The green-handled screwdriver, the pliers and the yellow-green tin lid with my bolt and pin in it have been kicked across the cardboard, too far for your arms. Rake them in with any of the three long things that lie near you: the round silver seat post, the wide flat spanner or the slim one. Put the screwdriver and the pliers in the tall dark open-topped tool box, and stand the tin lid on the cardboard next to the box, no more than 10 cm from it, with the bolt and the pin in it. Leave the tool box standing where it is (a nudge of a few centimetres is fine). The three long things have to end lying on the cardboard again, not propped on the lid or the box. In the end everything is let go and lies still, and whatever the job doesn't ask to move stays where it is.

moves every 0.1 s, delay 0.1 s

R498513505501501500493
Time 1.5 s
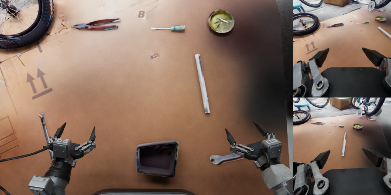C580 R580654253480557580597498525102e600568114 L441655255510555583599503486102e420582108

R496526511502503501493
R493546518503505502484
R492558523504506502487
R490565524504506502480
R491566525504506502486
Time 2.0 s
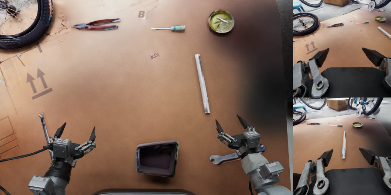C580 R576673261485552584598498519083e593583122 L441655255510555583599503486102e420582108

R492566524503506502482
R494566522503505502488
R497553515501503501492
R500542508
R501521504
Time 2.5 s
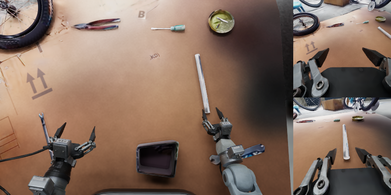C580 R573701271490547588599500512063e580603138 L441655255510555583599503486102e420582108

R499508501
hold
hold
hold
hold
hold
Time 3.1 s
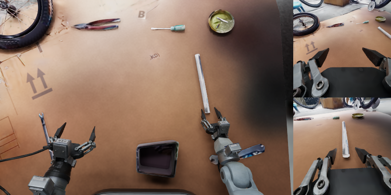C580 R573704272490547588599500511063e579605141 L441655255510555583599503486102e420582108

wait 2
R500501503
R500502506
R500502506
R500502505500500500494
R500503505500500500494
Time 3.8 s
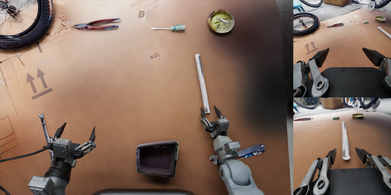C580 R572705274490547588599500511062e579606143 L441655255510555583599503486102e420582108

R499502506500500500495
R499502506500500500495
R500503506
R500503505
R500503505
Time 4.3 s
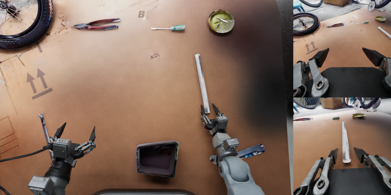C580 R572706277490547588599500511054e578607146 L441655255510555583599503486102e420582108

R499504505
R500503505
R500503505500500500494
R500503506500500500494
R499503506e504501507
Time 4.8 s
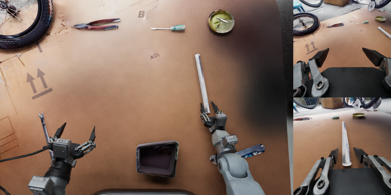C580 R572707279490547588599500511051e578608149 L441655255510555583599503486102e420582108

R500502506e505500507
R502502506
R502502505
R502502505500501500494
R501503506500501500494
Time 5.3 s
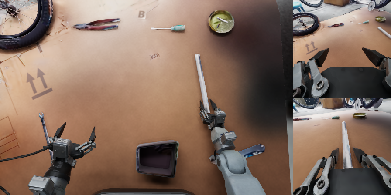C580 R571708282490547588599500511048e578609152 L441655255510555583599503486102e420582108

R500503505
R500504504
R500506502
R500504501
R501505500
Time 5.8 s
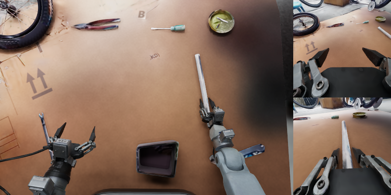C580 R571710285490546588599500511043e577610155 L441655255510555583599503486102e420582108

R501508499e504500506
R500500500500500500500
R500500500500500500500
hold
hold
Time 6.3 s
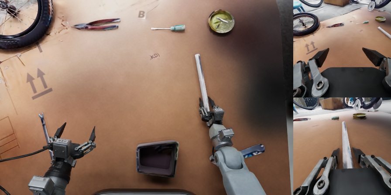C580 R571710286490545589599500511043e578610156 L441655255510555583599503486102e420582108

R500500500500500500460
R500500500500500500460
R500501500500500500469
R501500500500500500477
R501500500500500500477
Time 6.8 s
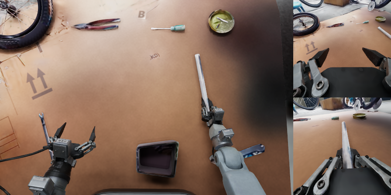C580 R571710286490545589599500511023e578610156 L441655255510555583599503486102e420582108

R500501500500500500477
R500500500
R500500499
R500500499
hold
R500487499
R500474500
R503453505500499498490
R504437512501497496490
R509438527499490489490
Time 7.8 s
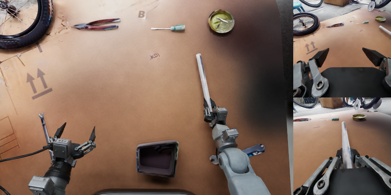C580 R572700285491549587599498511023e583606151 L441655255510555583599503486102e420582108

R512450539496485483490
R515459547495483479490
R511463550495482479490
R509466550495482479490
R508465552495482478490
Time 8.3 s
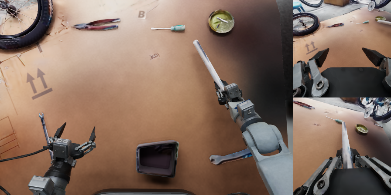C580 R578682302486562577587470539023e601598162 L441655255510555583599503486102e420582108

R503464554494482478490
R501464555494482479490
R499465556494483479490
R497467555494484479490
R492467556494484480490
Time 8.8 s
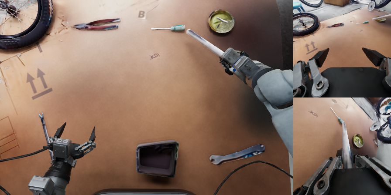C580 R578668326491576564553449568023e608589193 L441655255510555583599503486102e420582108

R488468557494484480490
R483469559494484480490
R480470561494483479490
R477472559494484480490
R479476555494486481490
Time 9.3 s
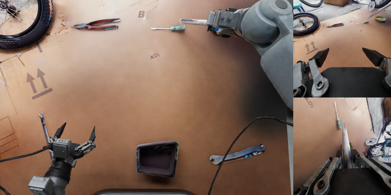C580 R568655353503584554509446584023e596578227 L441655255510555583599503486102e420582108

R484493543495490485490
R490507533496493489490
R500521515498497494490
R506524505
R508516500
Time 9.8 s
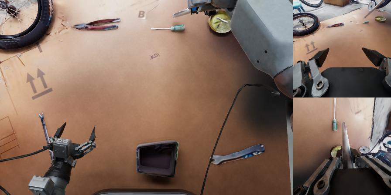C580 R560656369511586550486451586023e574569247 L441655255510555583599503486102e420582108

R502507499
R499498502
R498497502
R498497502
R499498502
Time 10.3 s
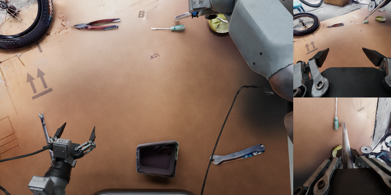C580 R561660369512586550486452587023e573570247 L441655255510555583599503486102e420582108

R500498502
R500499501
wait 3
R498502501
R496504501
R495505501
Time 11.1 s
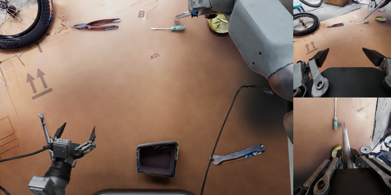C580 R560660369512586550486451586023e572570247 L441655255510555583599503486102e420582108

R498506500
R500507500
R502506499
R501507499
R501508499
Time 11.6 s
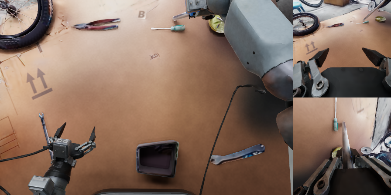C580 R559662370512586550486451586023e569571248 L441655255510555583599503486102e420582108

R501507498
R502508498
R501510497
R500508497
R500500500500500500490
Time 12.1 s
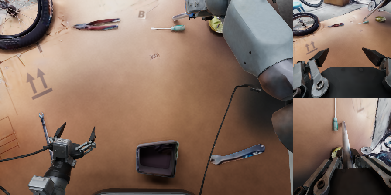C580 R559663371512585551486451586023e568571248 L441655255510555583599503486102e420582108

R500500500
hold
hold
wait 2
R498498491
R495496482
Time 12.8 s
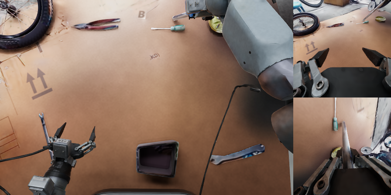C580 R559663371512585551486450586023e569571247 L441655255510555583599503486102e420582108

R494498473
R491500470
R490500464
R489500458499499500490
R488502454
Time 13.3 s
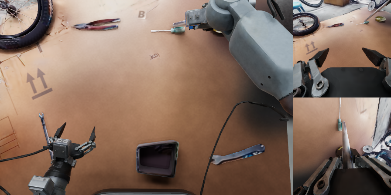C580 R559661357513585551487450586023e584576238 L441655255510555583599503486102e420582108

R486502454498498500490
R488501461
R490501468
R495501481e506509486
R499501492e500508492
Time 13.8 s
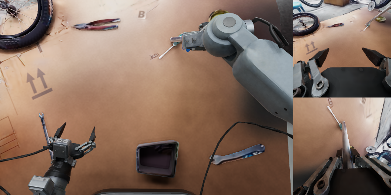C580 R555661339513586550486452587023e596578229 L441655255510555583599503486102e420582108

R500501498
R499501499
R499502498
R499502498
hold
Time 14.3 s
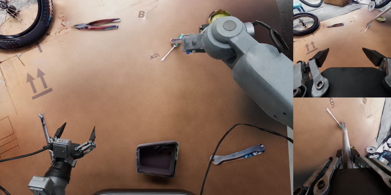C580 R555661337512586549486452587023e595580227 L441655255510555583599503486102e420582108

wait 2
R498500511
R496499523
R509497531
R525498532
R529500521
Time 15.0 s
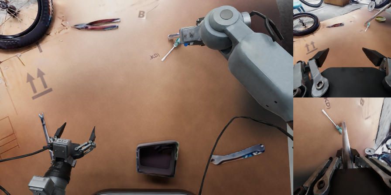C580 R554662346511586550485452587023e591580231 L441655255510555583599503486102e420582108

R520500511e496501502
R514500496e505505492
R515501485
R518502472
R518500465
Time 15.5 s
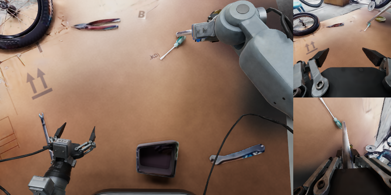C580 R564662346512586550486452587023e594580229 L441655255510555583599503486102e420582108

R510501459
R503500457
R496500463
R494500470e509509476
R495499485e502509486
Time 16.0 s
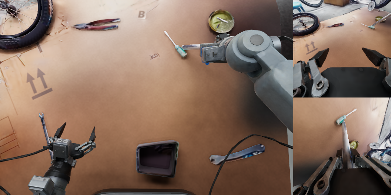C580 R569662329513586549486452587023e606580216 L441655255510555583599503486102e420582108

R498500494
hold
R502499500
R502500500
R502500500
hold
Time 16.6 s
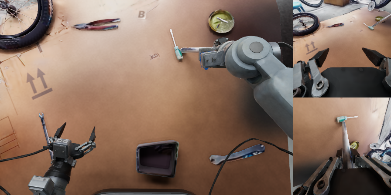C580 R567662325512586549486452587023e606582213 L441655255510555583599503486102e420582108

hold
hold
hold
hold
hold
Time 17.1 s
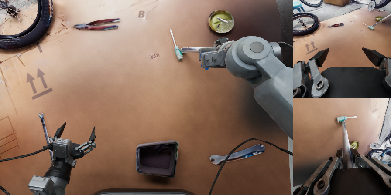C580 R568662325512586549486452587023e606582214 L441655255510555583599503486102e420582108

R503498514497501501490
R506496528495500501490
R499492548494500500490
R493494555492501500490
R486495546493500500490
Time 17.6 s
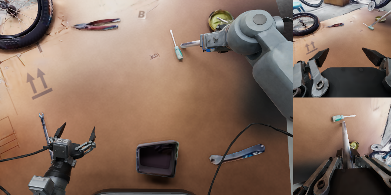C580 R567660338511590542486459590023e599580224 L441655255510555583599503486102e420582108

R489496531494501500490
R493501505496501499490
R493500490
R495502478
R494501474
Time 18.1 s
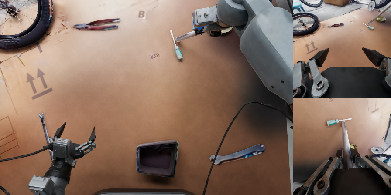C580 R562659345512592537487465593023e588577235 L441655255510555583599503486101e420582108

R493500470
R492500467
R492501463e517511474
R492501463e516510474
R492500463
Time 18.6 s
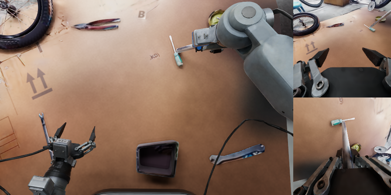C580 R561659329513592536487465593023e597580225 L441655255510555583599503486101e420582108

R494499464
R495499464
R494499464
R495500469
R495500474e506507479
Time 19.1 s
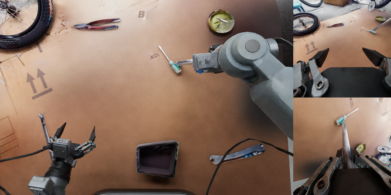C580 R561659312513592536487465593023e606582214 L441655255510555583599503486101e420582108

R497500486e501507487
R497500494
hold
hold
R498500499
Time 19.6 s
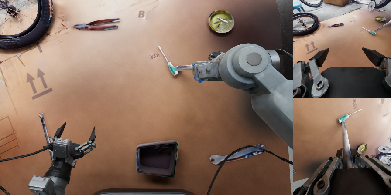C580 R560659307512592537487465593023e607583209 L441655255510555583599503486101e420582108

hold
hold
hold
hold
hold
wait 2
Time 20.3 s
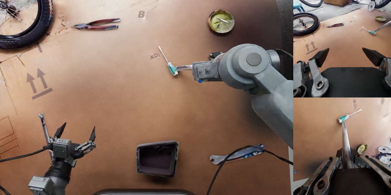C580 R560659307512592536486465593023e608583209 L441655255510555583599503486101e420582108

hold
R509493504
R518486509
R535481521503503501490
R544481529505505502490
R549486531505506502490
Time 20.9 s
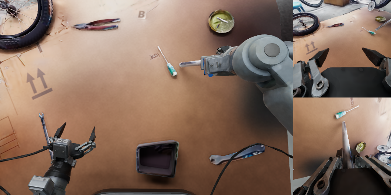C580 R567654312511592538488464592023e610581209 L441655255510555583599503486101e420582108

R549489532505507503490
R549492532506507503490
R551494532506508503490e498502501
R551498532505507503490e495503505
R549502532505507503490
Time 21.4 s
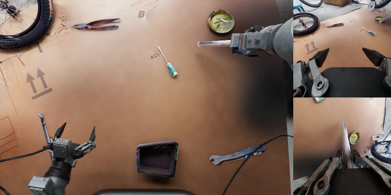C580 R589650328510589545499455589023e611579209 L441655255510555583599503486101e420582108

R549505531505507503490
R550504532505507504490
R548506530504507504490
R548506530504507503490
R536504523503505502490
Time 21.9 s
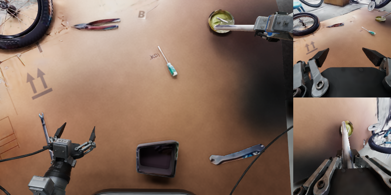C580 R611653345509585552510448585023e607579216 L441655255510555583599503486101e420582108

R528503515502504502490
R515501508
R507499503
R501497502
R500497503
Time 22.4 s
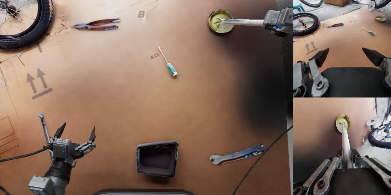C580 R620655350510584553514446583023e604577221 L441655255510555583599503486101e420582108

R500497503
R500497502
R500497502
R501498501
hold
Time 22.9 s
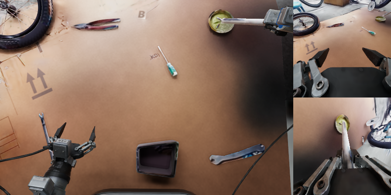C580 R619654350509584553514446583023e604577221 L441655255510555583599503486101e420582108

hold
hold
R503511500
R504522501
R501529495
R499528490
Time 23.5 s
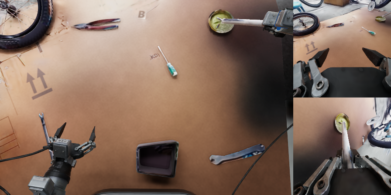C580 R621659351509584554515445582023e603578221 L441655255510555583599503486101e420582108

R495518478
R489510469499498500490
R488502464500493499490
R488500461500489499490
R489502458499487500490
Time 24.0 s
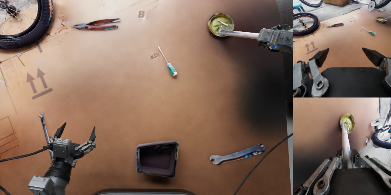C580 R619664338507584554510445583023e609581210 L441655255510555583599503486101e420582108

R489502458499487500490
R490502459500487500490
R489502459500487500490
R489503459499487500490
R488502460499486500490
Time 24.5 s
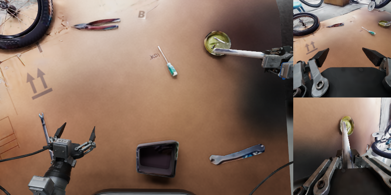C580 R616664318495584555492445583023e621575191 L441655255510555583599503486101e420582108

R488503461499486500490
R488503461499486500490
R487503461499487500490
R487503461499487500490
R485503461499486500490
